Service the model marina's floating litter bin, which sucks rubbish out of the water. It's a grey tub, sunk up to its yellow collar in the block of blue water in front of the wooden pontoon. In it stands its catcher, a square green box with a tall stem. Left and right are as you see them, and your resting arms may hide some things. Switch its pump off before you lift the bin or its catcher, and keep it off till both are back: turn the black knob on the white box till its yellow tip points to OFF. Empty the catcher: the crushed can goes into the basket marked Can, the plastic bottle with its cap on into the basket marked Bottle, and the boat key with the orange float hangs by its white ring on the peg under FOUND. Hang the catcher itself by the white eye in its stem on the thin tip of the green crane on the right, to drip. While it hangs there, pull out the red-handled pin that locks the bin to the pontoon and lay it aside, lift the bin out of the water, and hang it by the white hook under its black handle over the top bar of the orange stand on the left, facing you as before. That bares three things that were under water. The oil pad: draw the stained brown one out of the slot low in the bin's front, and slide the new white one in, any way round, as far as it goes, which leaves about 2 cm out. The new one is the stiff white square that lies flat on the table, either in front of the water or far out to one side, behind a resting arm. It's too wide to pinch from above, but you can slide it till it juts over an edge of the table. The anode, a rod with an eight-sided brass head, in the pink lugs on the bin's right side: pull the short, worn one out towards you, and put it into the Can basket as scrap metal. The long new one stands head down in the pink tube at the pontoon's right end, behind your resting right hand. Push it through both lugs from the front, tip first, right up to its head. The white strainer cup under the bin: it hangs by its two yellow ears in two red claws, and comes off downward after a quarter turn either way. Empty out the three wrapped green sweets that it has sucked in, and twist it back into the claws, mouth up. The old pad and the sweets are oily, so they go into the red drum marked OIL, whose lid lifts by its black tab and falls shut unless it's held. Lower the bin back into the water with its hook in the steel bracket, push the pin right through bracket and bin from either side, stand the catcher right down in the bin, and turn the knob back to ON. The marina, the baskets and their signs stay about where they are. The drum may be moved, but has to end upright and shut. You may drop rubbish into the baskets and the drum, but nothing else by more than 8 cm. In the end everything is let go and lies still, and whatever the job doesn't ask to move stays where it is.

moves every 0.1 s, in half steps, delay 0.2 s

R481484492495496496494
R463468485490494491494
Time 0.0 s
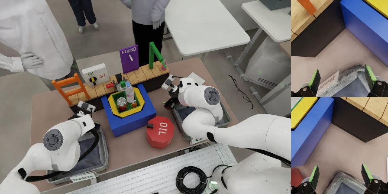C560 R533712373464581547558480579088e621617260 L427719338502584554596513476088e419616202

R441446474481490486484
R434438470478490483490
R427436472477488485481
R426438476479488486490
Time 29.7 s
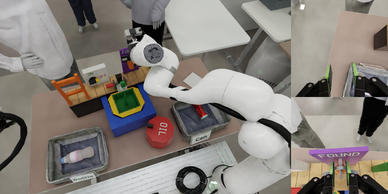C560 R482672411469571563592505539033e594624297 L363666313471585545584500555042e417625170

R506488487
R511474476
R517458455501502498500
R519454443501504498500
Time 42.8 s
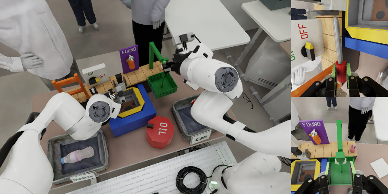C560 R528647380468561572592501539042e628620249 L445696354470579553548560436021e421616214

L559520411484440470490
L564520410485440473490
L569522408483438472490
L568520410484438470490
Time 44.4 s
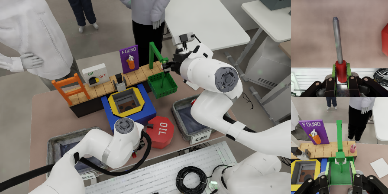C560 R528647380468561572592501539042e628620249 L486741299503600494592500540021e427616216

L499514502
L499512498
L498508499
hold
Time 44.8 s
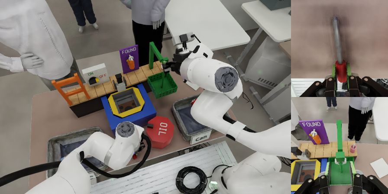C560 R528647380468561572592501539042e628620249 L486746299503600495592500540021e428617220

hold
hold
hold
L500500500500500500516
L500500500500500500516
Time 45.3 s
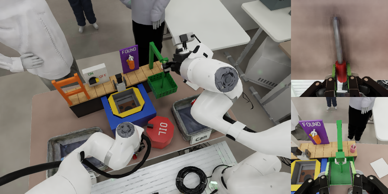C560 R528647380468561572592501539042e628620249 L486747300503600495592500540021e429617220

L501500498500500500516
L501500498500500500507
L499474498
L499448496
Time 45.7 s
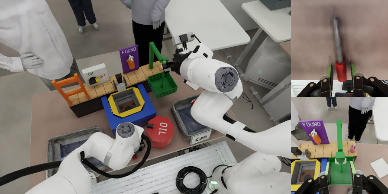C560 R528647380468561572592501539042e628620249 L486747300502600495592500540037e428617219

L500410494
L500398492
L497398510505500504500
L494406527511500505500
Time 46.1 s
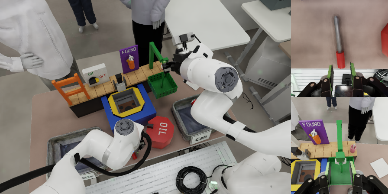C560 R528647380468561572592501539042e628620249 L486731299502600496592499540036e425616212

L487426557520500510500
L482440576526500512500
L480454588529500515500
L483458593530500513500
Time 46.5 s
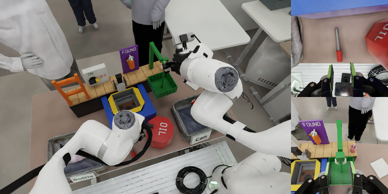C560 R528647380468561572592501539042e628620249 L484713310496599510592499540036e424616207

L485458594531500513500
L481458594531500513500
L481458592531500515506
L483458595531500515506
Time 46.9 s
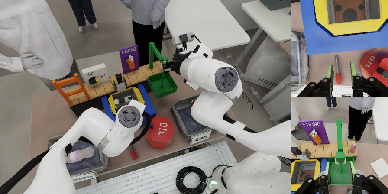C560 R528647380468561572592501539042e628620249 L480703330487593533592499539036e426616211

L484458595531500513505
L483456593531500513500
L483456593531500513500
L483456595531500513500
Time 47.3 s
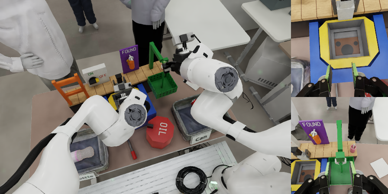C560 R528647380468561572592501539042e628620249 L476694350478581554592500539042e427616218

L484458595531500513500
L483456595533500514500
L490466570524500509500
L493480546515500506500
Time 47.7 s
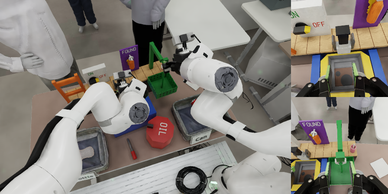C560 R528647380468561572592501539042e628620249 L472685368471566569592500539042e428618225

L496490520507500504500
L500496506
hold
hold
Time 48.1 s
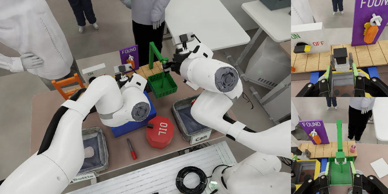C560 R528647380468561572592501539042e628620249 L471681377468557576592500539042e429619230

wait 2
L491514516
L485524529
L487526536
L493518529
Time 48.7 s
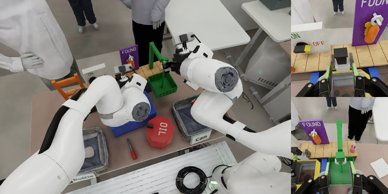C560 R528647380468561572592501539042e628620249 L470683378468557575592500539042e429619231

L494510519
L494510515
L495510515
L495508515
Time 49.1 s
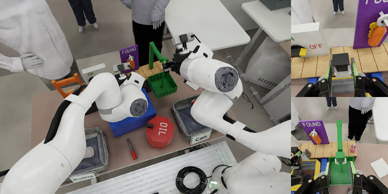C560 R528647380468561572592501539042e628620249 L468687383468557575592500539042e429621237

L496508513
L496508513
L498504508
L500504506
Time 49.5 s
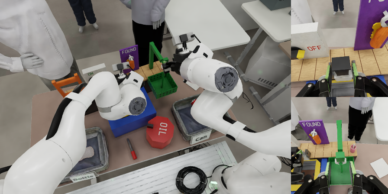C560 R528647380468561572592501539042e628620249 L467689386468557575592500539042e429622239

L498504506
L499502504499500498460
L499500504499500498460
L501500502500500500461
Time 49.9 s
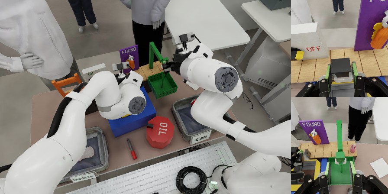C560 R528647380468561572592501539042e628620249 L466689386468558575592500539039e429622240

L500502500500500500471
L500502500500500500473
L500502500500500500473
L500502500500500500473
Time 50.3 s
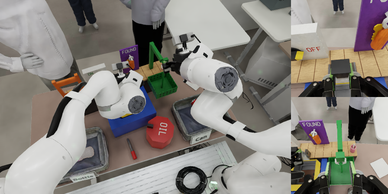C560 R528647380468561572592501539042e628620249 L466689387468558575592500540028e429622240

L500502500492500498490
L500500500487500494490
L500492500481502492490
L499484502481502492490
L500462500489500495490
L503444497
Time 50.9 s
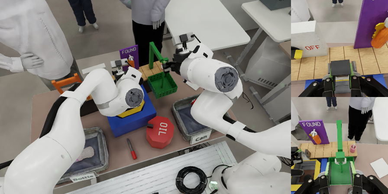C560 R528647380468561572592501539042e628620249 L466689386471566569592500539028e429622240

L502422494
L499408496
R492518483493492490500 L500398500
R483538466485484481500 L503402497
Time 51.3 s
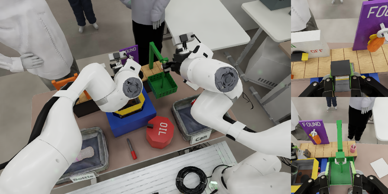C560 R528647380468561572592501539042e629620249 L466675386472568567592499539028e429621238

R470556445473476471500 L508402488496500499490
R469564441470470466500 L507396483494500498490
R465568435469468464500 L482400468
R469566437471468464500 L461414455496502499490
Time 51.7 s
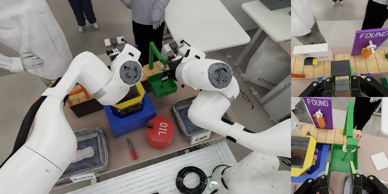C560 R523659369472578555583490555042e629619254 L467655384472570566592500540028e428620234

R469568437469470464500 L427440443
R466566438469470464500 L415452442
R466566438469470464500 L403472447
R467564436469470464500 L401482452
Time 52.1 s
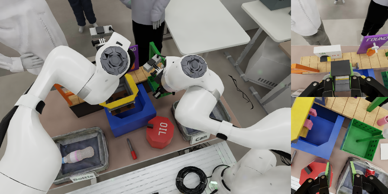C560 R517675355486594531563485576042e622617263 L454641373472571564592501540028e426617224

R469564437469470464500 L398490457
R468564438471470462500 L400490458501502498490
R466566438471470462495 L400490456
R464564437471470464495 L398488456
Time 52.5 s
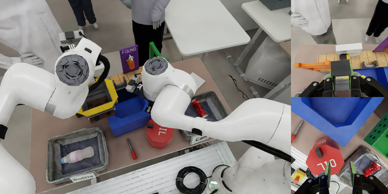C560 R510690340509599507538490592042e607617273 L432639364472572564592500540028e423616208

R473544457477478472495 L419492486
R483528474487486481500 L443498517
R495506490493494494500 L475500534
L486496527
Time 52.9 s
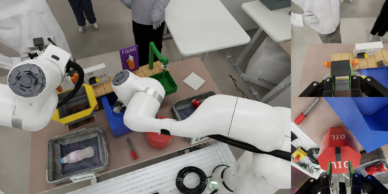C560 R505701330530595494520500598036e593620281 L415639359472572564592500540028e421616201

R501498504 L495488509
R501500502 L499488502
L499492502
L499492502
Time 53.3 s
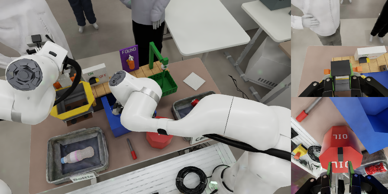C560 R505701329530595494520500598036e591621282 L413640363473572564592500539028e421616204

L499492502
L499490502
L499490502
L499492502
L500496500
L500496500
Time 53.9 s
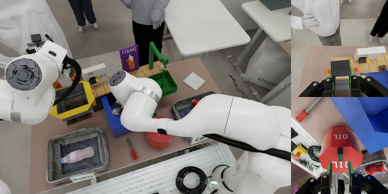C560 R505701329530595493520500598036e591621282 L413639363473572564592500539028e421616204

R507522498 L497498503
R513544498 L496502507504500501490
R511536499 L498502506
R509528498 L499506504
R509522498 L500508500
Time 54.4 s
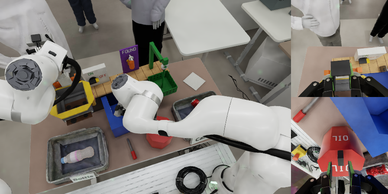C560 R507708329530595493520501598036e592620282 L412640364473571565592500539028e421616204

R511532497 L500510500
R506522500 L500506500
R502508501 L499506498
L499508498504500501490
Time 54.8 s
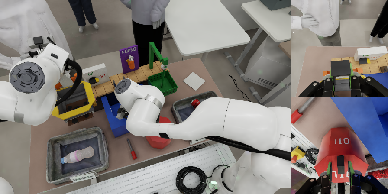C560 R509712328530595493520501598036e593620281 L413643364473571565592500539028e421616204

R502504501 L499512498
R500502500502498499464 L501512498506500502490
R499500502502498499464 L501510496
R499498502502500501467 L501510496505500504490
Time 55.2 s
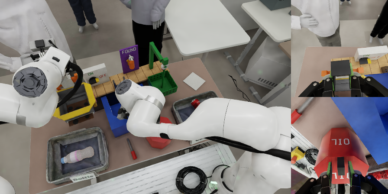C560 R509713328530595494520500598034e593620281 L413646364472570566592500539028e421616203

R501500502500500500477 L499508496
R502500501500500500485 L499504496
R502500501500500500485 L499504498
R502500501500500500485 L499504498
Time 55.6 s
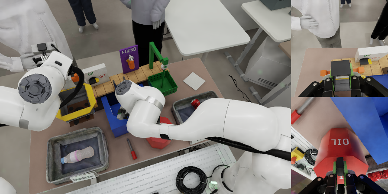C560 R508713328530595494520500598015e593620281 L413647364472568568592500539028e421616202

L499504498
L499504498
L499504498
L499504498
L499504498
L499504498
L499504498
R504500499499492498490 L499504498500500500518
R509500497499486498490 L499504498500500500518
R511500497502482501490 L499504498500500500518
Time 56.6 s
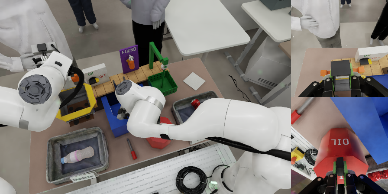C560 R509713328530595494519500598015e593620281 L413647363471568568592500539028e421616202

R515500498502478501490 L501496502500500500510
R515500500502476501490 L508482494
R515500500502476499490 L513472483
R512500501502476501490 L520458466
